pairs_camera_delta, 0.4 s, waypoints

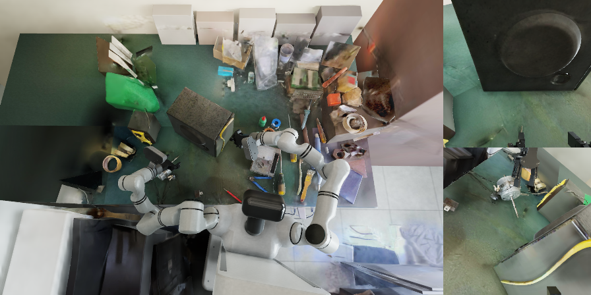R 50 -40 1268, -65 -1 76, -28 -92 -26, 0. L -239 64 1287, 33 -22 92, 83 53 -18, 64. Camera 1403, -1 -28 -96

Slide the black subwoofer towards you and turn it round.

R: position x=+38 y=-59 z=+31 rotation rx=+22.0 ry=-4.9 rz=-10.9
